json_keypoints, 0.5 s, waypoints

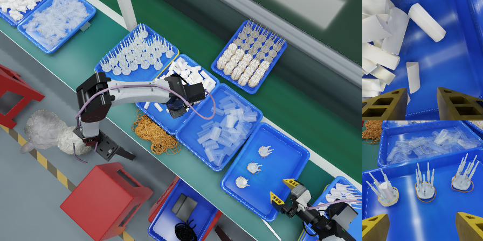R 290 -288 122, 19 88 -43, 98 -22 -1, 62. L 310 207 64, 9 11 -99, -45 -88 -14, 28. Camera 92 3 947, 21 16 -96, 62 -78 0
{"right": {"points": [266.9, -394.2, 174.0, 249.8, -279.4, 122.8, 329.8, -297.1, 122.1]}, "left": {"points": [299.9, 194.1, 182.9, 299.4, 185.7, 60.7, 320.9, 228.4, 67.3]}}

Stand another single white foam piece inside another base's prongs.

{"right": {"points": [266.8, -394.2, 173.9, 249.5, -279.3, 122.8, 330.0, -297.1, 122.0]}, "left": {"points": [304.3, 207.4, 182.0, 298.6, 210.3, 59.8, 317.9, 253.7, 69.5]}}
